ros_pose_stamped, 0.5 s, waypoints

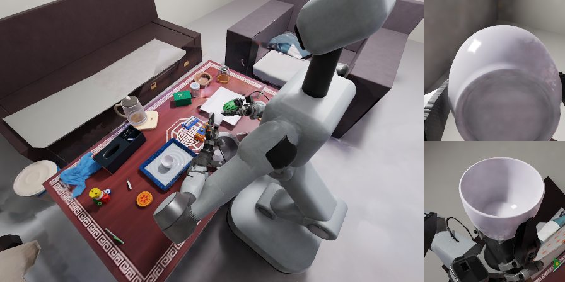R 323 1 320, 26 91 34, 77 2 -64, 98. L 333 54 340, 39 -82 42, -5 -47 -88, 67. Camera -49 535 1035, 36 -43 -83, -76 -65 0
right_pose: {position: {x: 0.3227, y: 0.0008, z: 0.3202}, orientation: {x: -0.554, y: -0.156, z: -0.428, w: 0.697}}
right_gripper: {position: 0.0983}
left_pose: {position: {x: 0.3334, y: 0.0542, z: 0.3404}, orientation: {x: -0.184, y: 0.507, z: -0.838, w: 0.079}}
left_gripper: {position: 0.0673}

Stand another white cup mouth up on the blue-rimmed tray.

right_pose: {position: {x: 0.3344, y: 0.0534, z: 0.3425}, orientation: {x: -0.553, y: -0.163, z: -0.427, w: 0.697}}
right_gripper: {position: 0.0993}
left_pose: {position: {x: 0.3334, y: 0.0542, z: 0.3405}, orientation: {x: -0.184, y: 0.507, z: -0.839, w: 0.079}}
left_gripper: {position: 0.0565}
